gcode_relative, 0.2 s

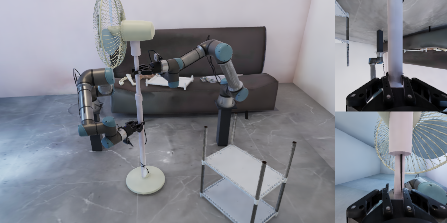R -457 145 600, -38 93 -1, 93 38 0, 37. L -447 128 223, 75 -66 0, 66 75 0, 37. Camera -2048 6 1205, 87 -3 -49, -5 -100 -2

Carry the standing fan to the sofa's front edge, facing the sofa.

T1 G91 G1 X0.1 Y0.2 Z2.9 A0.0 B0.0 C0.0 S0.5
T2 G91 G1 X0.1 Y-0.2 Z2.6 A0.0 B0.0 C0.0 S0.0
